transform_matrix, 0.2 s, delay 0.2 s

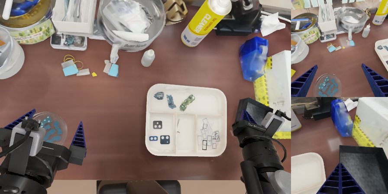R 353 -267 70, 78 -27 -57, -33 -94 0, 2. L 334 308 204, 77 -23 -59, -28 -96 1, 103. Camera 313 214 720, 13 -21 -97, -3 -98 20
right matrix: 0.540 -0.327 0.775 0.353 -0.190 -0.945 -0.266 -0.267 0.820 -0.004 -0.573 0.070; gripper: 0.002
left matrix: 0.568 -0.278 0.775 0.334 -0.153 -0.960 -0.233 0.308 0.809 0.013 -0.588 0.204; gripper: 0.103

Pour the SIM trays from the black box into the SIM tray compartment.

right matrix: 0.540 -0.328 0.775 0.352 -0.188 -0.945 -0.269 -0.268 0.820 0.000 -0.572 0.054; gripper: 0.000
